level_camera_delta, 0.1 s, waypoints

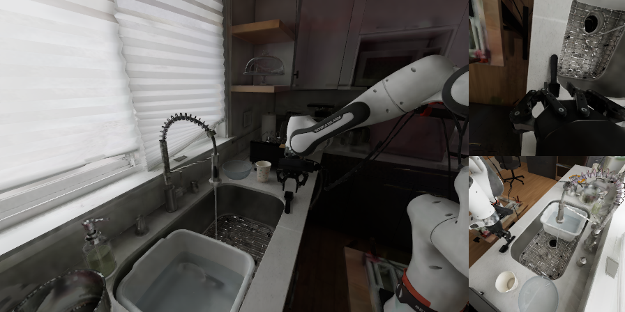R 259 464 761, 0 100 0, -95 0 31, 50. Camera 548, 0 36 93, 100 0 0

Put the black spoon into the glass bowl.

R499554498499499500499
